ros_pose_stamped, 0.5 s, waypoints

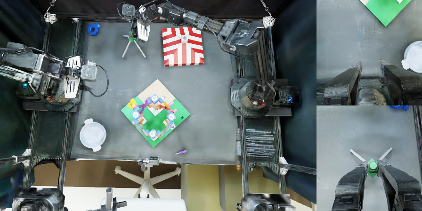R 260 119 137, -2 67 -74, 100 0 -3, 14. L -10 257 216, 0 -34 -94, -100 0 0, 28. Camera -218 -22 935, 18 1 -98, 3 -100 0
right_pose: {position: {x: 0.2601, y: 0.1194, z: 0.1367}, orientation: {x: -0.662, y: -0.656, z: -0.246, w: 0.265}}
right_gripper: {position: 0.0137}
left_pose: {position: {x: -0.0102, y: 0.2566, z: 0.2161}, orientation: {x: 0.697, y: -0.695, z: 0.123, w: 0.124}}
left_gripper: {position: 0.0281}

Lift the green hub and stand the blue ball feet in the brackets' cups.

right_pose: {position: {x: 0.1288, y: 0.0842, z: 0.3036}, orientation: {x: -0.551, y: -0.742, z: -0.224, w: 0.309}}
right_gripper: {position: 0.0000}
left_pose: {position: {x: -0.0103, y: 0.2567, z: 0.2160}, orientation: {x: 0.697, y: -0.695, z: 0.123, w: 0.124}}
left_gripper: {position: 0.0285}
